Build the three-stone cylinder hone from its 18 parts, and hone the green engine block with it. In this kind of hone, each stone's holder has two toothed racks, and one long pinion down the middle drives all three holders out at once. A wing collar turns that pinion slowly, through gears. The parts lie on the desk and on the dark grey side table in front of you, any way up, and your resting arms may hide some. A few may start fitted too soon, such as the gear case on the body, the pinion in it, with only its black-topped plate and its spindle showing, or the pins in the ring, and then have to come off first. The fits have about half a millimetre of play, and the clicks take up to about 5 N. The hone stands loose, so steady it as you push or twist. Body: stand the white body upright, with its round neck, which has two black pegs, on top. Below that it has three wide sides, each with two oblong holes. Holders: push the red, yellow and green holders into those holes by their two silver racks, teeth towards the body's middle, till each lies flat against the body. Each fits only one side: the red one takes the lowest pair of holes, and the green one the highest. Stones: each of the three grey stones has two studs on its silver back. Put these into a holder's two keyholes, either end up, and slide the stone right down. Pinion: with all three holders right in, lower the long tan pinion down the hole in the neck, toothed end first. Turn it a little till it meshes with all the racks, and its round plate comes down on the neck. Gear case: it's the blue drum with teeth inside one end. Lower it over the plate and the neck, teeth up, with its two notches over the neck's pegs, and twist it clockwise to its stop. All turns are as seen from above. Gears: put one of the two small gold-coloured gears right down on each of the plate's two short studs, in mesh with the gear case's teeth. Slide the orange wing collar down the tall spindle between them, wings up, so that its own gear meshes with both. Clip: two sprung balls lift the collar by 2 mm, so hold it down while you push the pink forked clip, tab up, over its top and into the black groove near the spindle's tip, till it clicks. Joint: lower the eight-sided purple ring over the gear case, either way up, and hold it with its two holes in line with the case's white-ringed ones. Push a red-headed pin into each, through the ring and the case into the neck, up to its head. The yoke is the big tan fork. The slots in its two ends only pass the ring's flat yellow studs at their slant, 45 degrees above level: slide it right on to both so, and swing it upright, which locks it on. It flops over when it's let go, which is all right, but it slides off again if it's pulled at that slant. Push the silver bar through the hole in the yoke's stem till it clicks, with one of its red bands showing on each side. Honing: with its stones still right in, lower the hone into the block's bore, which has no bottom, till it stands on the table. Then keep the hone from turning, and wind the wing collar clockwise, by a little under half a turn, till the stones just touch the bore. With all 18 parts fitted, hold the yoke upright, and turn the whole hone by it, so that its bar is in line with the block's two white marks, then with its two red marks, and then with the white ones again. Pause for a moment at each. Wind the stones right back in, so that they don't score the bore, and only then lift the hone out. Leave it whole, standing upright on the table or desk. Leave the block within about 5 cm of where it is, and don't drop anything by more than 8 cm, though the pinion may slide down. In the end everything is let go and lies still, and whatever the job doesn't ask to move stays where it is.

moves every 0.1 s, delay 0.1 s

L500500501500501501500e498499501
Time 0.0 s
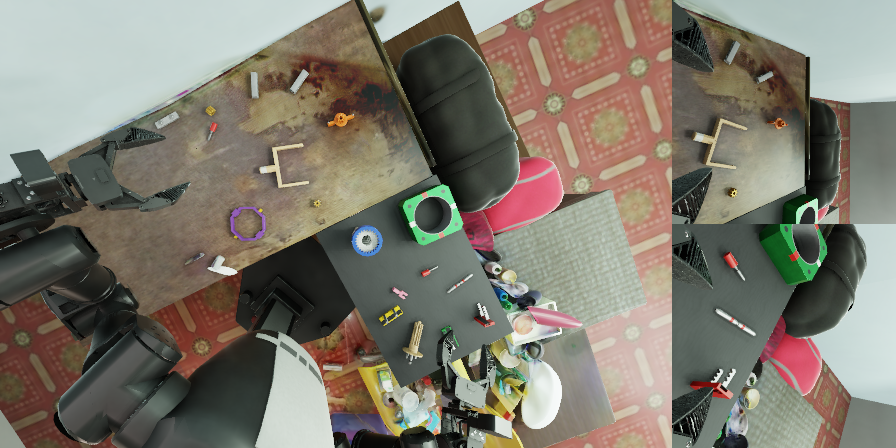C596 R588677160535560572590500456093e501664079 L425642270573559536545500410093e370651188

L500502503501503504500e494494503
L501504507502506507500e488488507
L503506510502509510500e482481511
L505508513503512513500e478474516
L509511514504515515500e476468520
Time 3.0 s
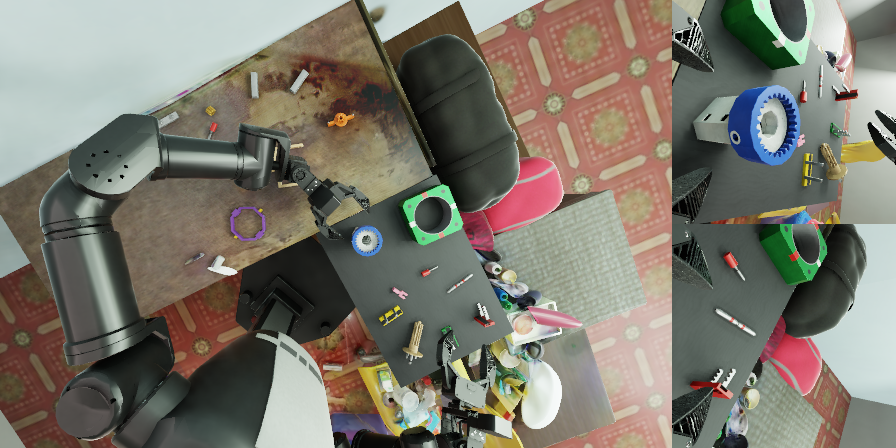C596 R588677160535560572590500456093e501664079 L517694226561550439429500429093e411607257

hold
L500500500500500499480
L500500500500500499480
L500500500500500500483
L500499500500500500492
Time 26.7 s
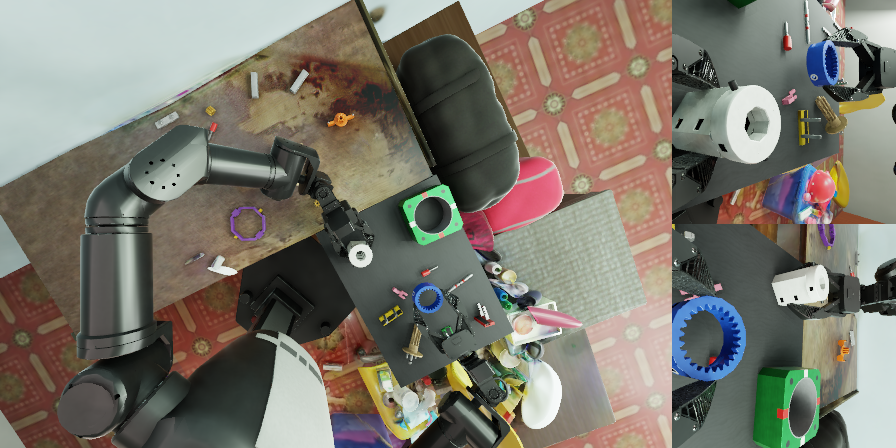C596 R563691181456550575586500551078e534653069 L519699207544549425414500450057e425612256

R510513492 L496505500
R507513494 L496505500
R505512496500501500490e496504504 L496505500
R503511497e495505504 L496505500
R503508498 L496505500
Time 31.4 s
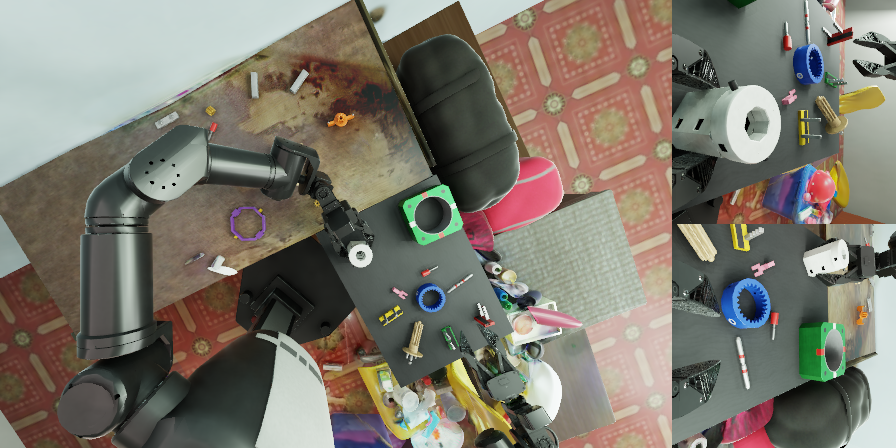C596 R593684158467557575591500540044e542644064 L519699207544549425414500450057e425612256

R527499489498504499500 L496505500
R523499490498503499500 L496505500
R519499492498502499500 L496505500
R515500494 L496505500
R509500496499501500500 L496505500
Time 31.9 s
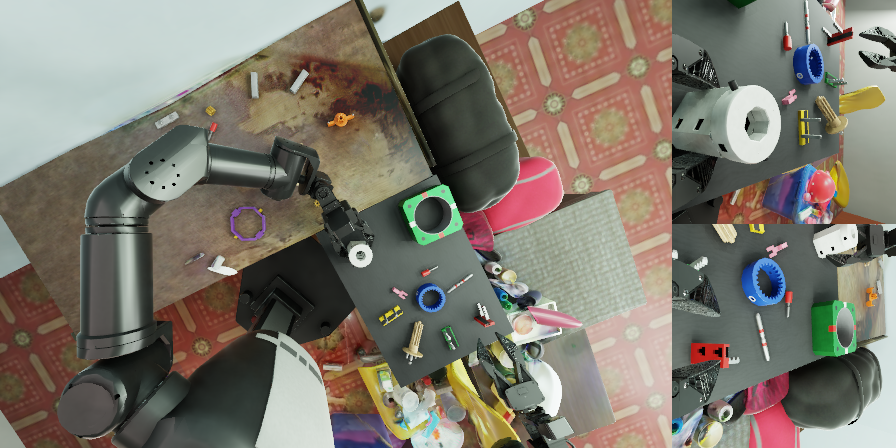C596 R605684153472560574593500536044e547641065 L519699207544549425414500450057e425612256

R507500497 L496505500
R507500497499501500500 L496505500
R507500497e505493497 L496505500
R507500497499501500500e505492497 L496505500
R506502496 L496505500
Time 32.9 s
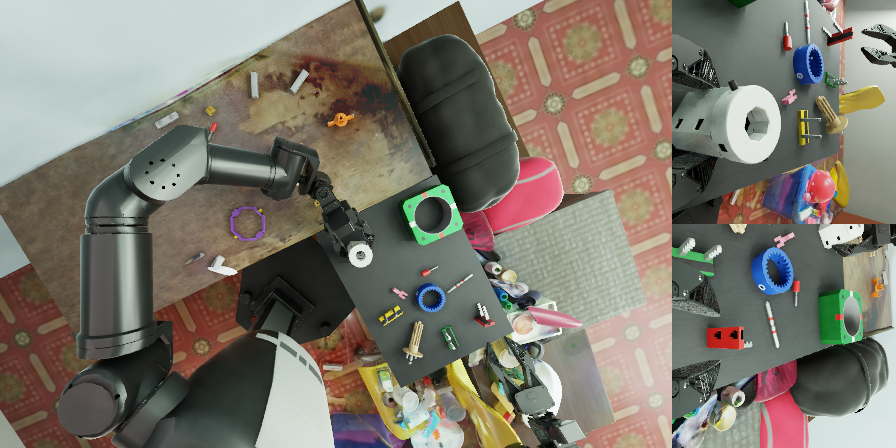C596 R611684150474562574594500534044e551638065 L519699207544549425414500450057e425612256

L496505500
L496505500
L496505500
L496505500
L496505500
L496505500
L496505500
L496505500
L496505500
L496505500
L496505500
R498504507 L496505500
R495509513 L496505500
R493512516 L496505500
R493512517501501500500 L496505500
R495510515 L496505500
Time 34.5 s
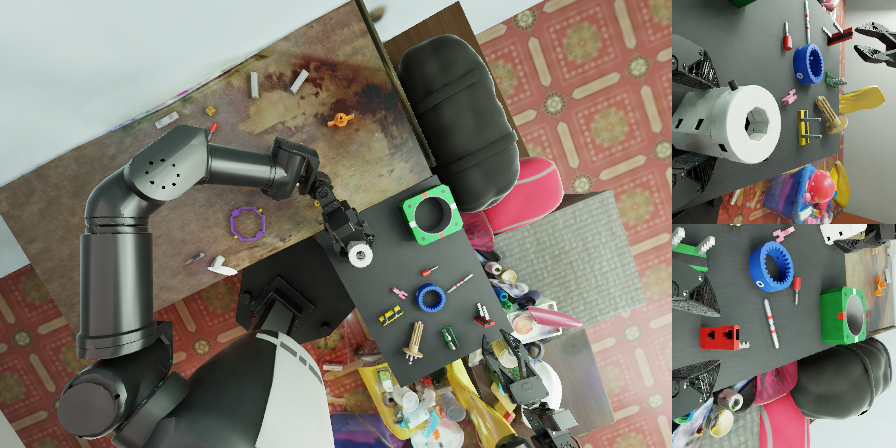C596 R609688155474562574594500533044e551640067 L519699207544549425414500450057e425612256

R495509513 L496505500
R498504508500500500460 L496505500
R499501503500500500460 L496505500
R500499501500500500466 L496505500
R500499500500500500474 L496505500
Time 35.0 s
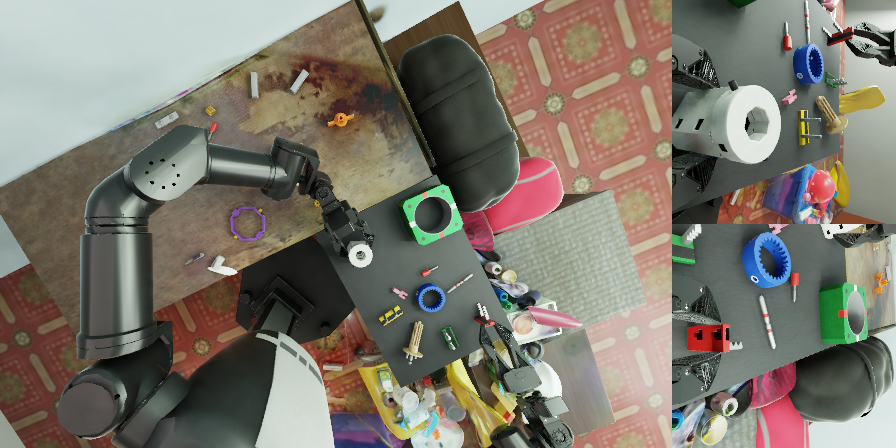C596 R608691159474562574595500533028e550642068 L519699207544549425414500450057e425612256

R500499500500500500474 L496505500
R500499500500500499474 L496505500
R500493500 L496505500
R500487500 L496505500
R501481500 L496505500
R500479500 L496505500
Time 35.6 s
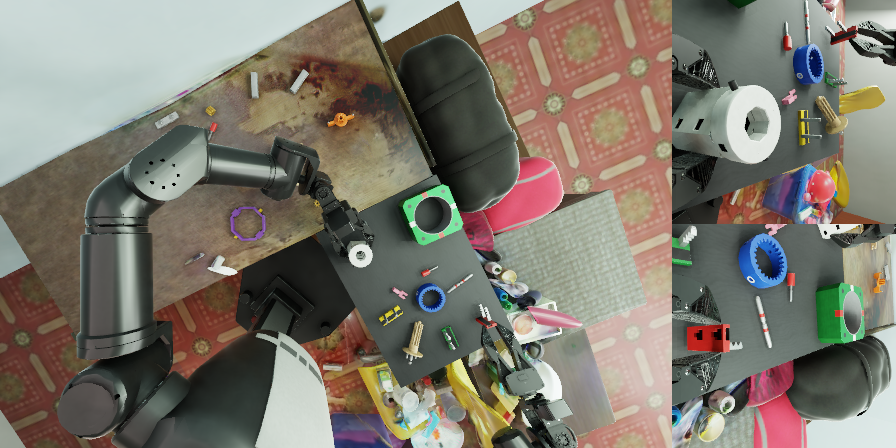C596 R608687159475562574595500532028e550641068 L519699207544549425414500450057e425612256

R500487500 L496505500
R500496500 L496505500
R499500499 L496505500
L496505500
L496505500
L496505500
L496505500
L496505500
L496505500
L496505500
L496505500
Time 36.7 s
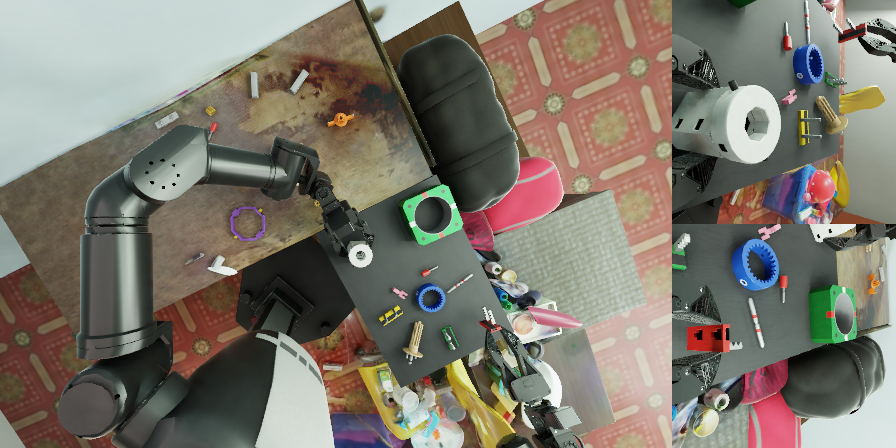C596 R608683159475562574595499533028e551640067 L519699207544549425414500450057e425612256

L496505500
L496505500
R490497507500497501490 L496505500
R480494515501494502490 L496505500
R473492521501492502490 L496505500
R471491522501492502490 L496505500
R476492518501493502490 L496505500
R476494518501493502490 L496505500
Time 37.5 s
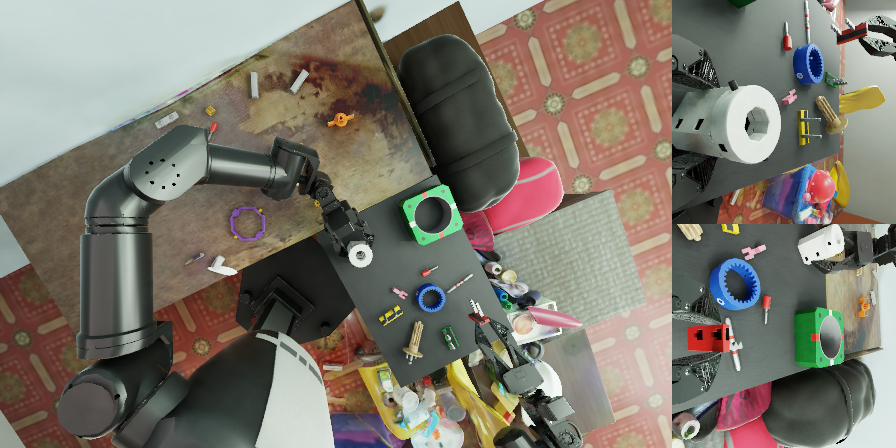C596 R597680166465560572591503542028e552640068 L519699207544549425414500450057e425612256

R472494520502492502490 L496505500
R470494521502492501490 L496505500
R470496521501492502490 L496505500
R469497521502491502490 L496505500
R470498520502491501490 L496505500
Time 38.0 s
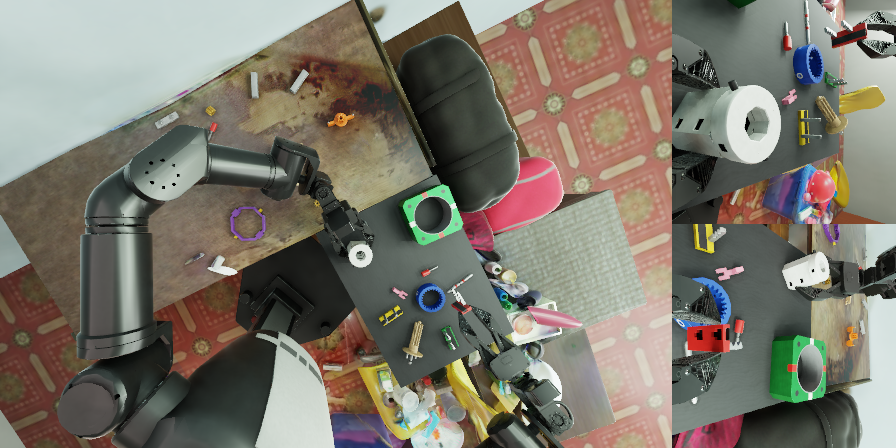C596 R583677176453558567584505554028e553641072 L519699207544549425414500450057e425612256

R469501520502491501490 L496505500
R468502520502491501490 L496505500
R469503519502491502490 L496505500
R469504518502491501490 L496505500
R469507518502491501490 L496505500
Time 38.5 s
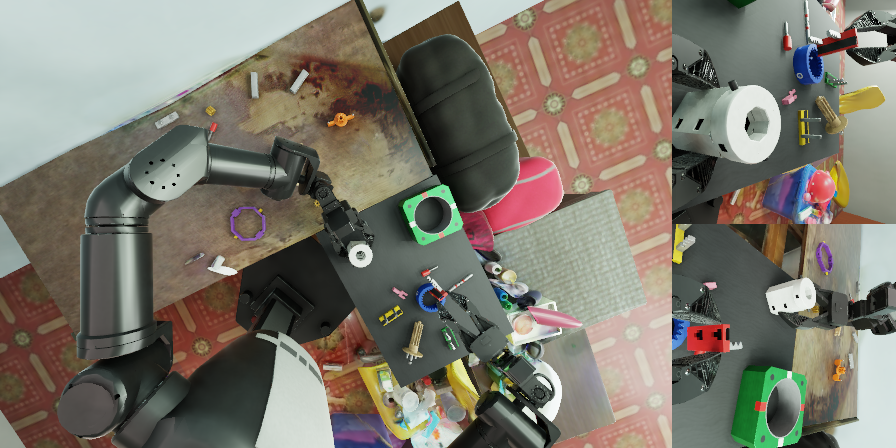C596 R568678185442554561574505567028e553645078 L519699207544549425414500450057e425612256

R469507517502491501490 L496505500
R469510516501491501490 L496505500
R469512516501491500490 L496505500
R470512515502491500490 L496505500
R470513514502491501490 L496505500
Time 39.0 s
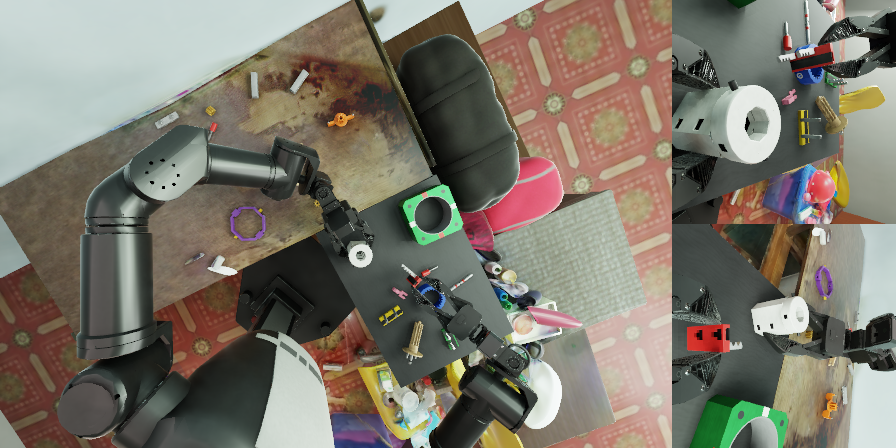C596 R552683193432552552562503578028e553649085 L519699207544549425414500450057e425612256

R472514513501492501490 L496505500
R476512511501493500490e501503512 L496505500
R485507508501496500490e503499506 L496505500
R488506506501497500490 L496505500
R489506506501497500490 L496505500
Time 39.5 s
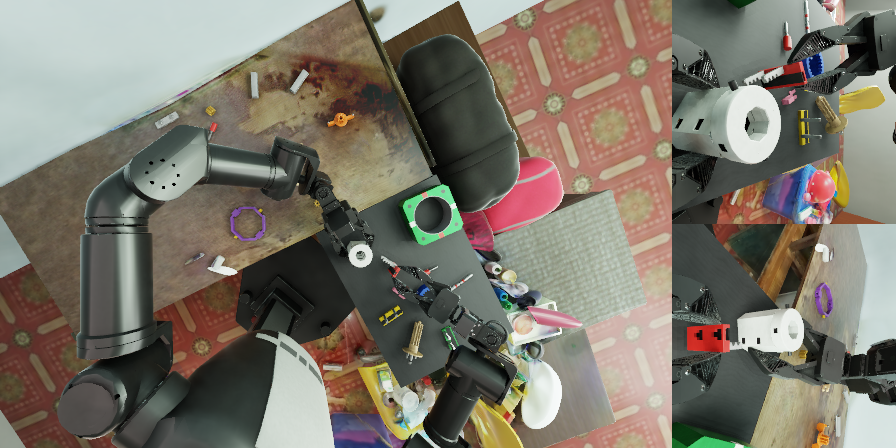C596 R540688198426550545553501585028e552652091 L519699207544549425414500450057e425612256

R489505506 L496505500
R491504505500498500490 L496505500
R492503505 L496505500
R494503504500498500490 L496505500
R495503503 L496505500
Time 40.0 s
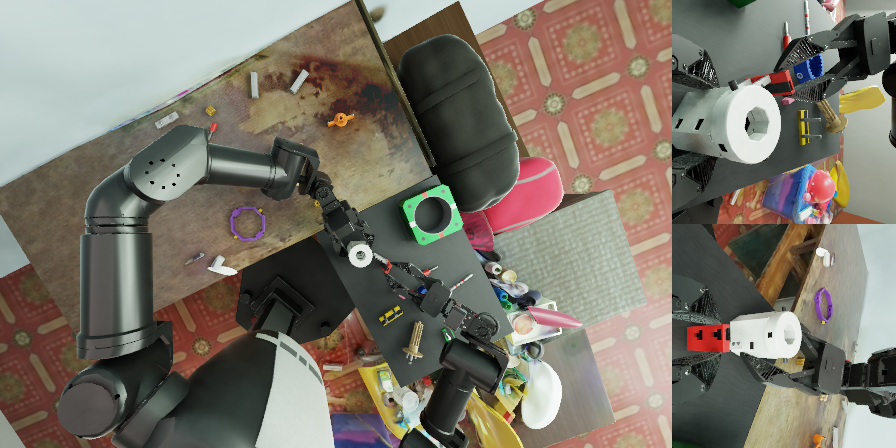C596 R535690200424550543550501587028e551653093 L519699207544549425414500450057e425612256

R496502503 L496505500
R496501504e504497501 L496505500
R495500504e504497501 L496505500
R496500502 L496505500
R498500502 L496505500
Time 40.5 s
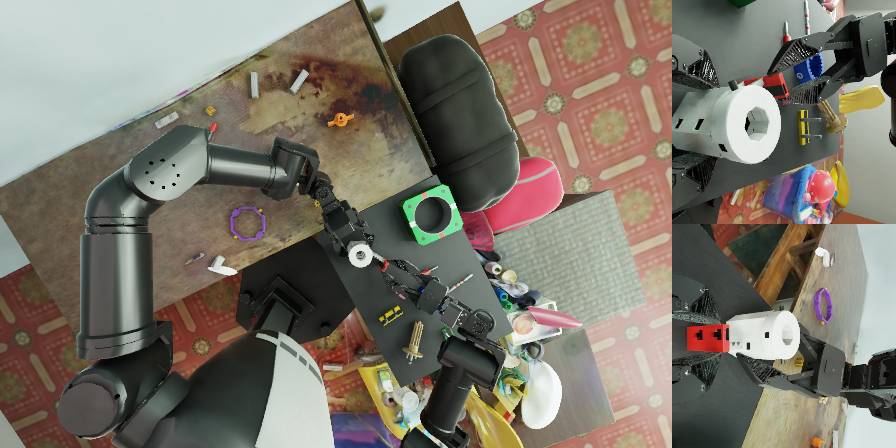C596 R533691201424550542549501587028e552653094 L519699207544549425414500450057e425612256

L496505500
L496505500
L496505500
L496505500
L496505500
L496505500
L496505500
L496505500
L496505500
L496505500
L496505500
L496505500
R498499502501500499490 L496505500
R496498504 L496505500
R494498503 L496505500
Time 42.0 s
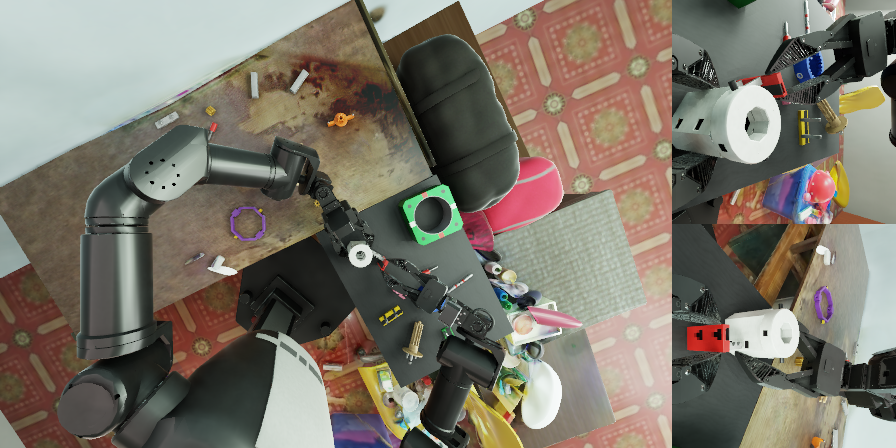C596 R533690202425550543549500587028e552653094 L519699207544549425414500450057e425612256

R495499501 L496505500
R496499501 L496505500
R496499500 L496505500
R496499500 L496505500
R495499501 L496505500
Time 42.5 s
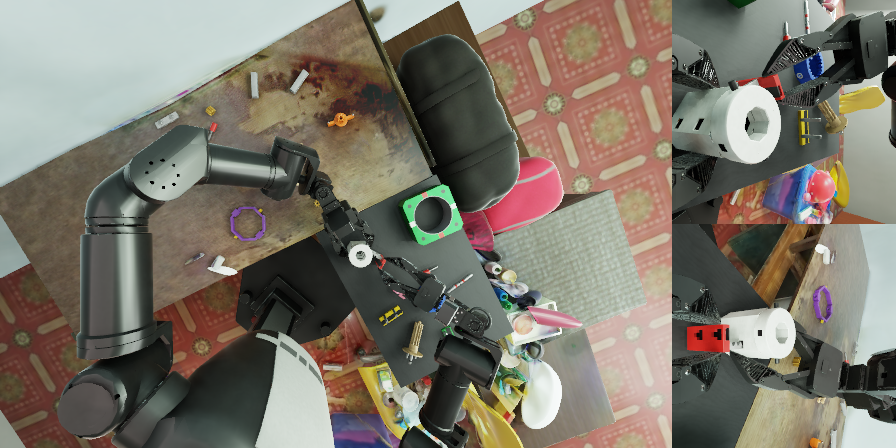C596 R531690203425550543549500587028e551653095 L519699207544549425414500450057e425612256

R495500502 L496505500
R494500502 L496505500
R497500501 L496505500
R498499500 L496505500
R499499500 L496505500
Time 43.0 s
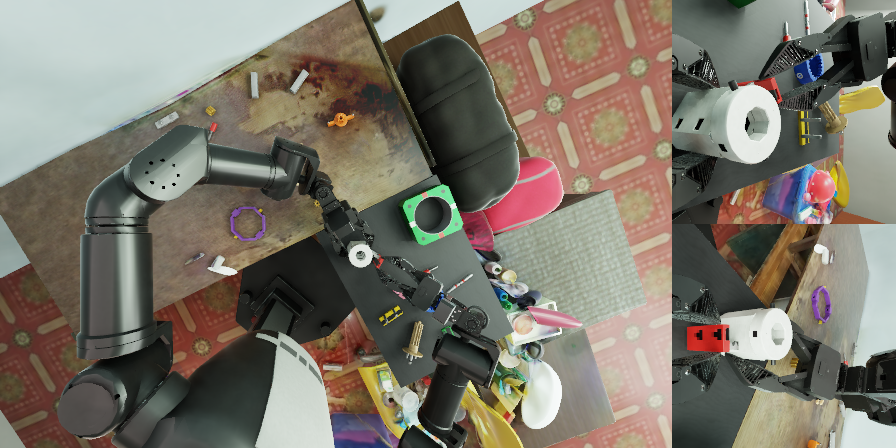C596 R530690204425550542549500587028e551653095 L519699207544549425414500450057e425612256

L496505500
L496505500
L496505500
L496505500
L496505500
L496505500
L496505500
L496505500
L496505500
L496505500
R498500501 L496505500
R496500503 L496505500
R493500504 L496505500
R491500505 L496505500
R491500505 L496505500
R491500505 L496505500
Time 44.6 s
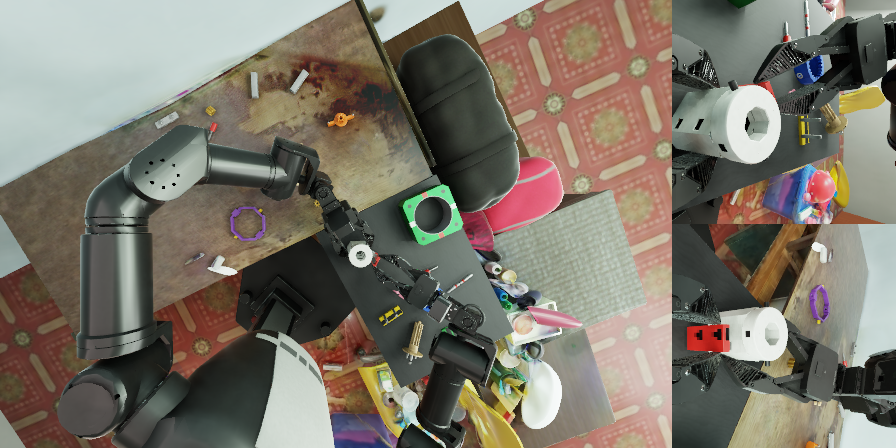C596 R527690205425550543549500587028e550654096 L519699207544549425414500450057e425612256

R495500503 L496505500
R496500503 L496505500
R495500503 L496505500
R494500504 L496505500
R495500503 L496505500
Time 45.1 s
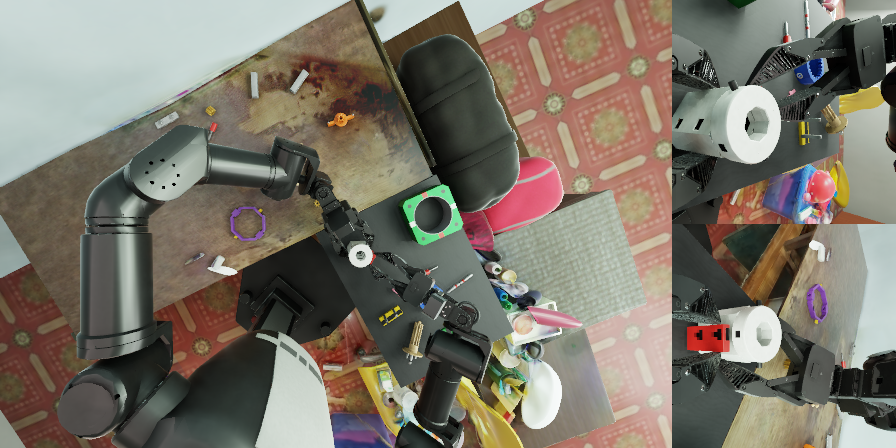C596 R524690207425550543549500587028e549655096 L519699207544549425414500450057e425612256

R495500503 L496505500
R495500503 L496505500
R497500502 L496505500
R498500502 L496505500
R498500502 L496505500
